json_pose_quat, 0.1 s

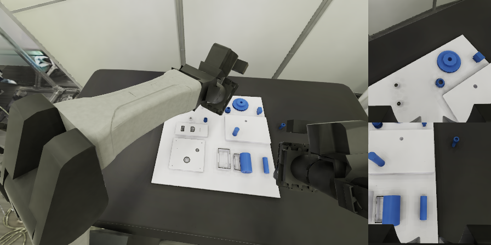R 238 -224 75, 49 -5 -87, -7 -100 2, 29. L 452 -54 87, 56 -36 -74, -54 -84 0, 32. Camera 123 10 512, 53 8 -84, 8 -100 -4
{"right": {"position": [0.238, -0.224, 0.075], "rotation": [0.017, 0.967, -0.031, 0.252], "gripper": 0.029}, "left": {"position": [0.452, -0.054, 0.087], "rotation": [0.102, 0.896, -0.263, 0.343], "gripper": 0.032}}

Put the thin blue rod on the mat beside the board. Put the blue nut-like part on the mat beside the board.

{"right": {"position": [0.239, -0.219, 0.071], "rotation": [0.011, 0.966, -0.041, 0.257]}, "left": {"position": [0.457, -0.075, 0.075], "rotation": [0.108, 0.891, -0.278, 0.342]}}
